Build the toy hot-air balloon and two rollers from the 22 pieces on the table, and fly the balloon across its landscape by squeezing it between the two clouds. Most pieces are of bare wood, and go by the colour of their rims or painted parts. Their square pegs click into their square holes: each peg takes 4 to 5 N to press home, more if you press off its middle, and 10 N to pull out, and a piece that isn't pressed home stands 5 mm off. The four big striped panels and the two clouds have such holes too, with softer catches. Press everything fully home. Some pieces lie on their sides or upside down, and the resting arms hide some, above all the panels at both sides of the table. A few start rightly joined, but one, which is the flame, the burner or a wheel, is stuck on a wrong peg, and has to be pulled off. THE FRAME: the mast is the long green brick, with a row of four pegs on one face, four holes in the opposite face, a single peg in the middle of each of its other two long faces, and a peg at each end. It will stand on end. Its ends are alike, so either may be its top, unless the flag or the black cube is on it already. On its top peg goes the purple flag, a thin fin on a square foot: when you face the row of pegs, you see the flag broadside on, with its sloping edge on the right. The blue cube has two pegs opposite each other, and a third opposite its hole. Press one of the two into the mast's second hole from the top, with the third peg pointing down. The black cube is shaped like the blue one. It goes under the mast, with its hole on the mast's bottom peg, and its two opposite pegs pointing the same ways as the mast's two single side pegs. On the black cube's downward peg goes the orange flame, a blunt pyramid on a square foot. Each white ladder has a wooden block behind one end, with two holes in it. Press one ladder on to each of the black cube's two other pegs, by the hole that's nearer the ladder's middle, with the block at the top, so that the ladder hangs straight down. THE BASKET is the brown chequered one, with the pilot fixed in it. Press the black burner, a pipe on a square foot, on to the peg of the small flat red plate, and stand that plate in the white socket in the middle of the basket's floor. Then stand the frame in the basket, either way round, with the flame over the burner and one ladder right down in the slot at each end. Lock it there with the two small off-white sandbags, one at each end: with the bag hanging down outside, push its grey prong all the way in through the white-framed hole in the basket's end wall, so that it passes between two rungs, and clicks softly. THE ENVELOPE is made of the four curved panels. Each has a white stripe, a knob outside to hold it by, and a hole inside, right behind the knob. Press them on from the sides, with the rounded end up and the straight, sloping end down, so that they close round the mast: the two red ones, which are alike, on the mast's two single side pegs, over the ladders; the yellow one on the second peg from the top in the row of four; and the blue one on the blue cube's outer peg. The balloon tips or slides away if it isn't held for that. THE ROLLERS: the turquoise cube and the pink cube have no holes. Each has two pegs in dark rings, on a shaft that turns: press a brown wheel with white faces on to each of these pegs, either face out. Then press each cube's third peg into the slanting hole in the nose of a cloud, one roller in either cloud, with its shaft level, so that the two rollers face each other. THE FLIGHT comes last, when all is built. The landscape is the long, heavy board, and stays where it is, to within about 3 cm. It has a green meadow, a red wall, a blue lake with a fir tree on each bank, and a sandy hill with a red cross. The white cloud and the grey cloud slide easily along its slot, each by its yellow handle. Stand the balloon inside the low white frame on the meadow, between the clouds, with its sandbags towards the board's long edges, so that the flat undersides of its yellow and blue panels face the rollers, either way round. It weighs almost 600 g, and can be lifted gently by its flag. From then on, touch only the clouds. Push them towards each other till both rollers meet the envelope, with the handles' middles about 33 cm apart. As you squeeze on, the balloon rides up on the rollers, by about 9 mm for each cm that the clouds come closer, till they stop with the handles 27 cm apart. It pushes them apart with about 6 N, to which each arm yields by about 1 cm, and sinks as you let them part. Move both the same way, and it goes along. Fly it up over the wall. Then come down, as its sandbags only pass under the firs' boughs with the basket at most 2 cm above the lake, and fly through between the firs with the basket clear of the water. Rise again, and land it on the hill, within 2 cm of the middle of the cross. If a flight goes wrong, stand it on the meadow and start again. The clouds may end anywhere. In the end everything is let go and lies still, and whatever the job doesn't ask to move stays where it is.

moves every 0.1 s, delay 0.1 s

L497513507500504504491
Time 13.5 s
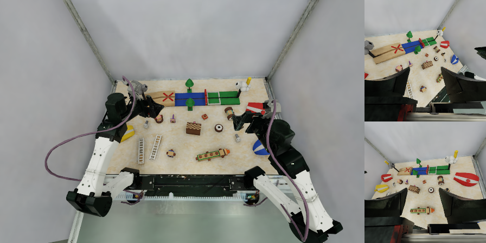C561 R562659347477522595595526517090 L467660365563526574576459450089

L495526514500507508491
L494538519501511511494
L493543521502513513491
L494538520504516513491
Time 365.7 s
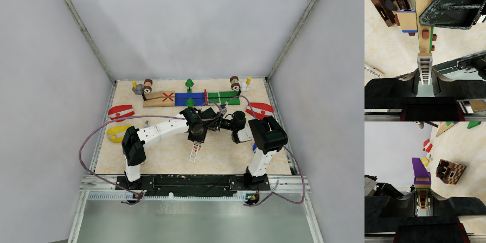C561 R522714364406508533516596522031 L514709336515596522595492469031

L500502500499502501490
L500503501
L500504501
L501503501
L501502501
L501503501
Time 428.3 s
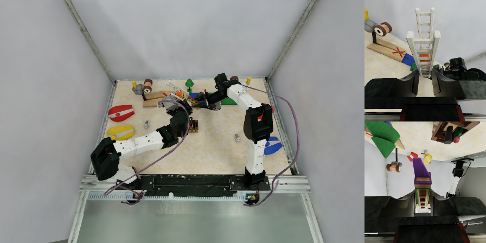C561 R510697385417556494516514402032 L496671378490503599579440510031

R501501494499498500490 L502503493500500500490
R500501494 L502503494
R500502493 L501503495
R499502493 L500503496
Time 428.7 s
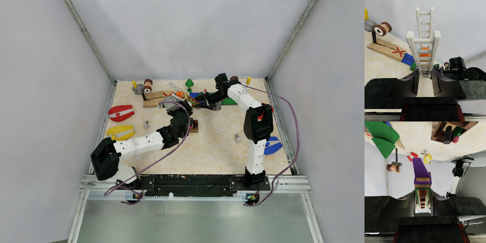C561 R510697385417556494515513402032 L496671377491503600580440509031

R499502494 L500503496
R499502494 L500503496
R499502494 L500503496
R499502494 L499503497
R499502494 L498503498
R499502494 L498503499
R499501496 L498503499
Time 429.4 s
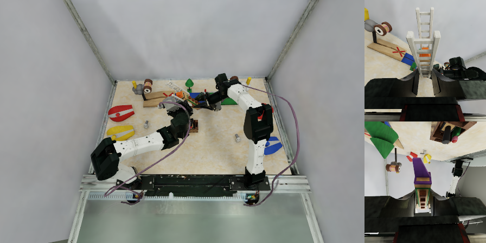C561 R510697385417555493516513402032 L497671376490503599580440510031

R499502496 L499503499
R499502496 L499503499
R499501497 L499503499
R499502497 L499503499
R499501497 L499503499
R499501497 L499503499
R499500497 L499502500
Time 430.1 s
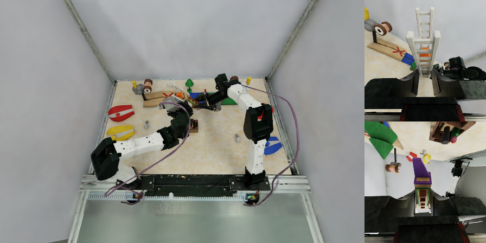C561 R510698384417556493517512402032 L497671376490503599579440510031

R499500497
R499499497
R499499497
R499499497
R496498494502497500490 L495499505500499500490
R494497492503495501490 L491497510500497500490
R493497490504494502490 L489496513500496500490
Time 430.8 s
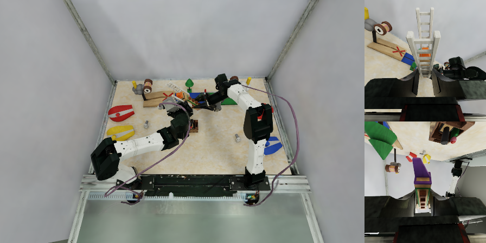C561 R510698384417556493517512402032 L497671376490503600579440509031

R492496488505493502490 L487496516500495500490
R491496487506492502490 L487496515500495500490
R491495486505492502490 L486496515500494500490
R490494484506491503490 L484495515500493499490
